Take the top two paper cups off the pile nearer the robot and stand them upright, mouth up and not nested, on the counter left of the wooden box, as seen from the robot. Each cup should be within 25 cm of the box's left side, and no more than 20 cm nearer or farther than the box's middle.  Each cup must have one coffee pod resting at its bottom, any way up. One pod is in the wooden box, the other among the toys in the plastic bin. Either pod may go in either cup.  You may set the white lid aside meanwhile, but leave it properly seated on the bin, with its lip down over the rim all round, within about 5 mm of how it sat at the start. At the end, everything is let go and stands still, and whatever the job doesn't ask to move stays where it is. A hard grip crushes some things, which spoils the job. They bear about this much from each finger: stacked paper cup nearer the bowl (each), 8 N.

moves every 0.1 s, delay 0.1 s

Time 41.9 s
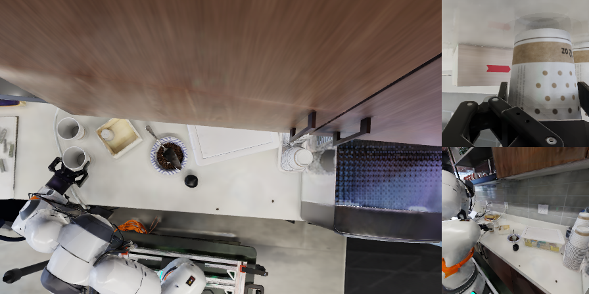C584 R368877281545540580412500548074e411758206

R494507499
R495504499
R495502499
R496500499
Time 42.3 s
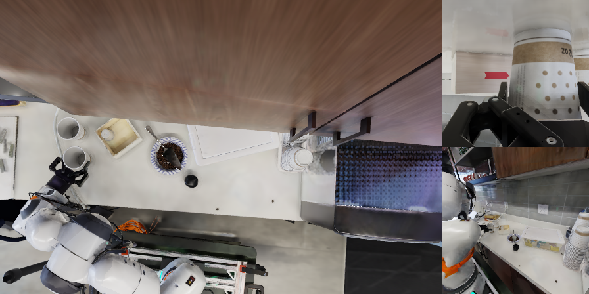C584 R367879281545540580413500549074e410760206

R496500499
R498500499
hold
hold
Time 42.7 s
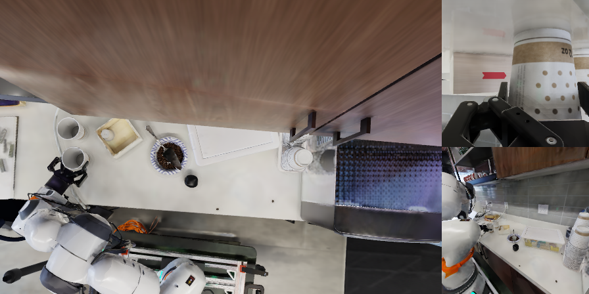C584 R366879280544539581412499548074e410760206

hold
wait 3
R500500499500500500514
R500500499500500500514
R496494492500500500512
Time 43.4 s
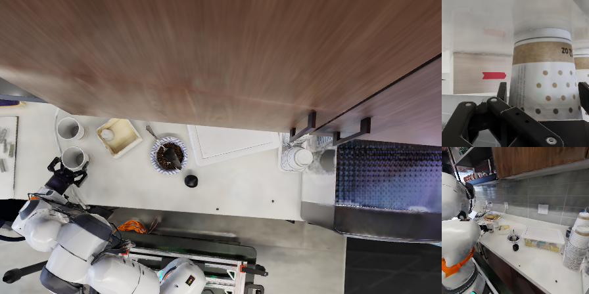C584 R366879281544539581413499548085e410760205

R492488486
R486476474
R482464463
R485443464497504504500
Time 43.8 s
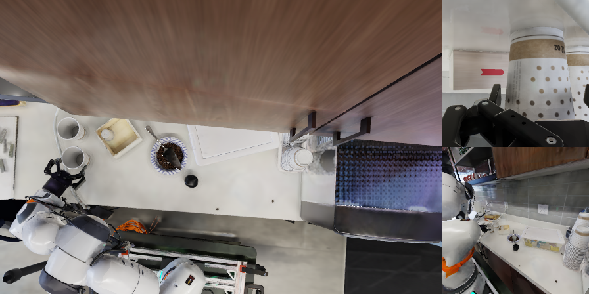C584 R363877277544538582412499548088e410759204

R491426469495506506500
R507417487488514515500
R523414501483521523500
R540430520479526530460
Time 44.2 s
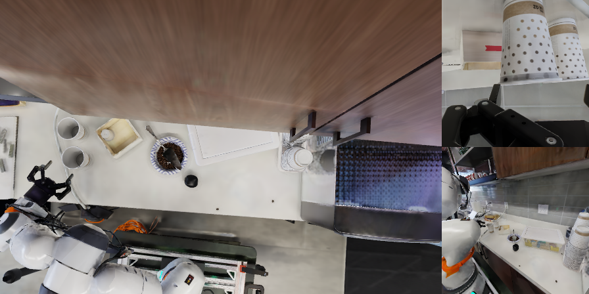C584 R358855270549548573420490560088e417748199

R549448533478527534460
R555475540478528535460
R555496539479528536469
R550515537479528536478
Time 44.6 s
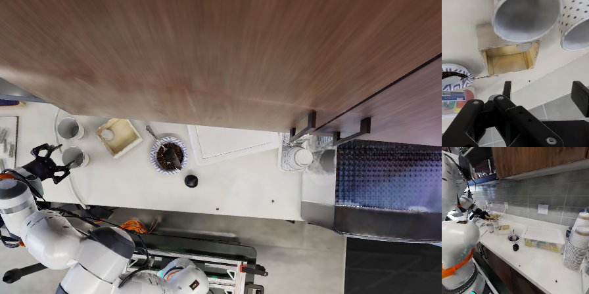C584 R372842284545578543449482584056e433736201

R546525535480528537488
R542536534480528536500
R540543534481528536500
R532549528485524530500
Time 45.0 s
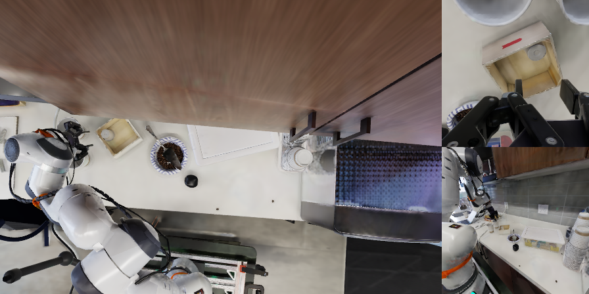C584 R387852296522597513485490598044e445735209

R525555523488519525500
R513546513492512517500
R503535506495506512500
R496517502498503508500
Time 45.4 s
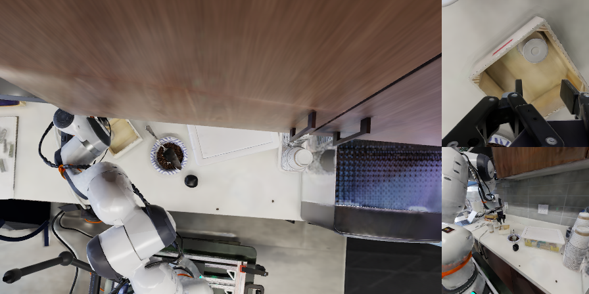C584 R396867303505600500503500600044e451740217

R493504501500501505500
R493496501501500504500
R495494501501499503500
R495494501501499503500
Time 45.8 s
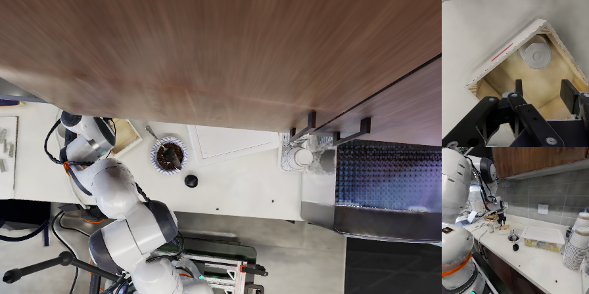C584 R396870303503600499504501600044e451742219

R496494500500500503500
R497494500
R499495500
R501495500
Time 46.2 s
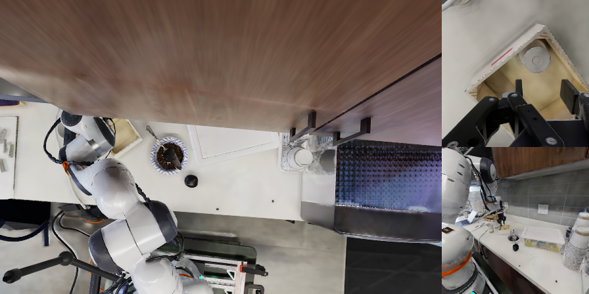C584 R394869303501600499504501600044e451742219

R501497500
R502499499
R502500498
R502501498
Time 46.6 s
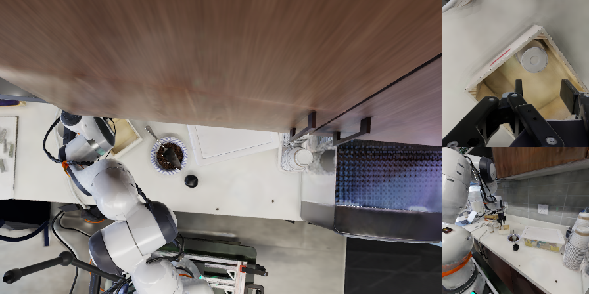C584 R394868303500600499504501600044e452741219

R501501498
R501501497
R501501497
R501501498
hold
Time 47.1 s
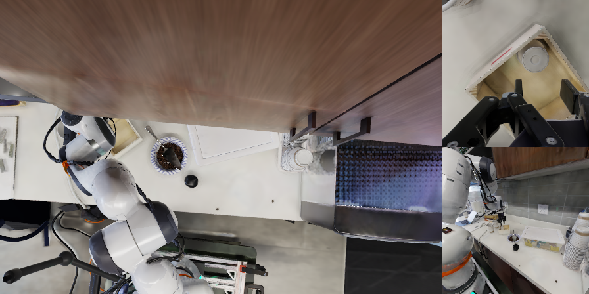C584 R394868303500600499504501600044e452741219

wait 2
R500510500
R500520500
R497530501
R494538504501500500500
R489533507
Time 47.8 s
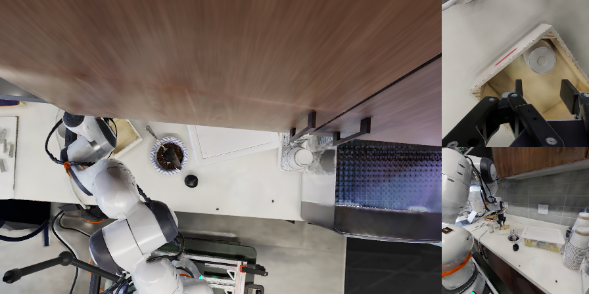C584 R394873301500600498504502600044e451743220

R484526509
R486516510
R489509512503500498500
R494506513503501498500
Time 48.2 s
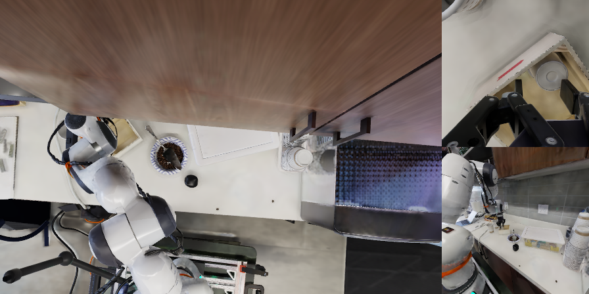C584 R391878300499600497503503600044e450745222

R497506513503501498500
R497506512503501498500
R497507512503501498500
R497507510
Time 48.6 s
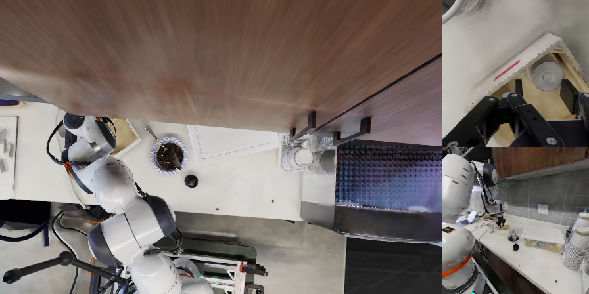C584 R391878301499600498503502600044e449746223

R497506507
R498504504
R500501502
hold
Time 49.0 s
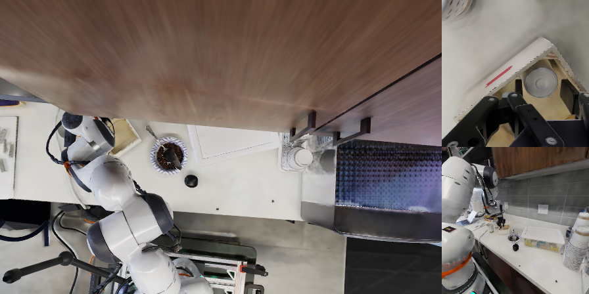C584 R390880303500600500503500600044e448748224

R501498500
R501498499
R501498499
R501498499
R501498499
R501498499
R501498499
R501498499
R499498498500500500495
R498498498500500500495
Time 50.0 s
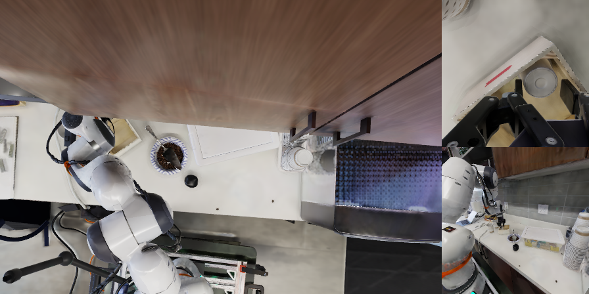C584 R390880303500600500503500600043e448748224

R497498498500500500495
R496499498
R497499498
R497499498
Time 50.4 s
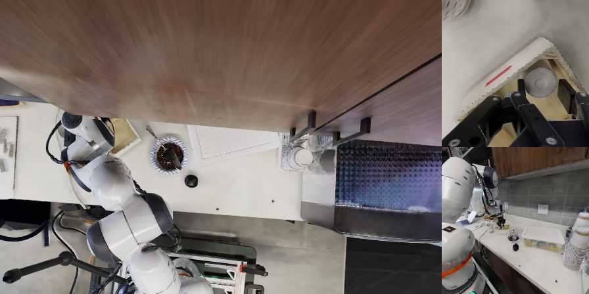C584 R390880303500600500503500600038e448748224

R498499498500500500462
R498499498500500500462
R498499498500500500465
R499500498500500500470
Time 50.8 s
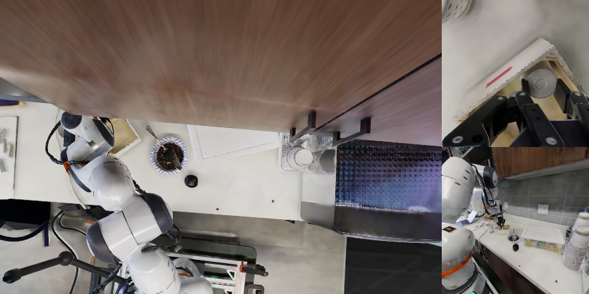C584 R390880303500600500503500600030e448748224

R499500499500500500470
R500500499500500500470
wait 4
R505493499
R510486499
R514468498
R517453496
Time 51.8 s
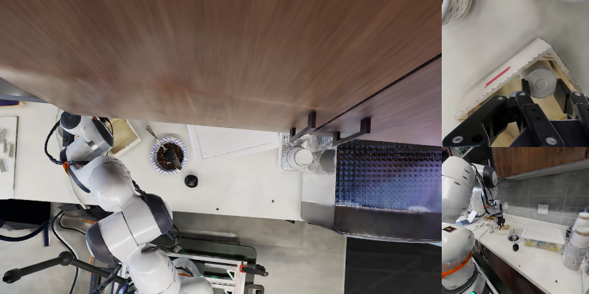C584 R390877304500600502503498600030e448745222

R516438493
R513428490497499500490
R506425489496499501490
R501425489496499501490
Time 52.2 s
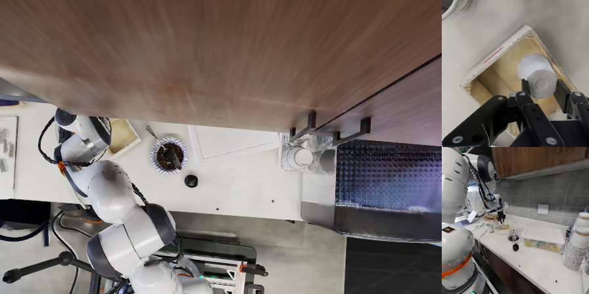C584 R393858305501600503505497600030e451738215

R479445492496498501490
R457465496496498502490
R438488501496498502490
R427503504496499502490
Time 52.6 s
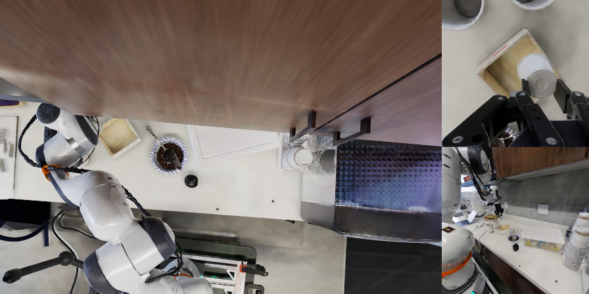C584 R387842304502600503504497600030e450734210

R426512508496500501490
R431515513496500501490
R449514515497501500490
R464512516497501500490
